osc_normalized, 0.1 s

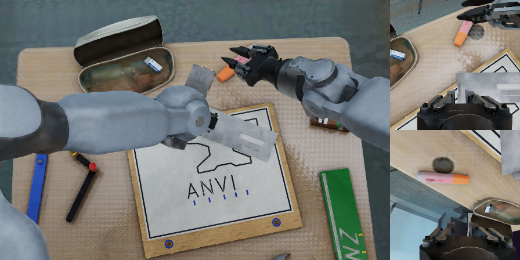R 634 -46 125, 55 56 -62, -72 69 0, 26. L 509 21 79, 27 -13 -95, -43 -90 0, 19. Camera 110 50 1324, 28 -1 -96, -4 -100 0

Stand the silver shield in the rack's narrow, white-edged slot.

[0.004, -0.017, 0.012, 0.000, 0.000, 0.000, 0.48, 0.005, 0.009, -0.002, 0.004, -0.006, 0.006, 0.62]
